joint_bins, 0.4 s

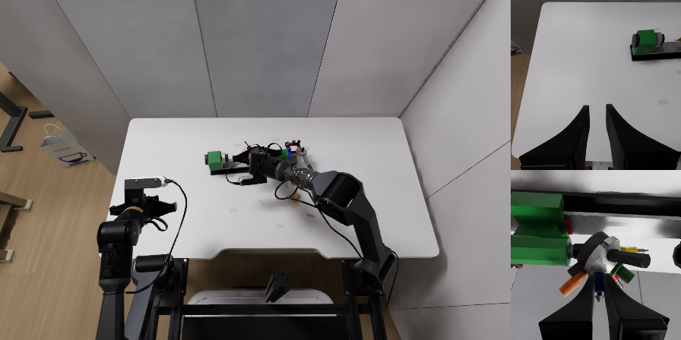R joints 51 124 -90 -49 41 -104, 404 27 117, 63 4 -77, -12 99 -4, 10. L joints 4 31 -35 -1 57 1, 168 317 260, 64 4 -77, 6 -100 -1, 17. Camera -126 32 1012, 46 0 -89, 0 -100 0

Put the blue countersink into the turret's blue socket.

128 128 129 127 126 128 63 128 128 128 128 128 128 45
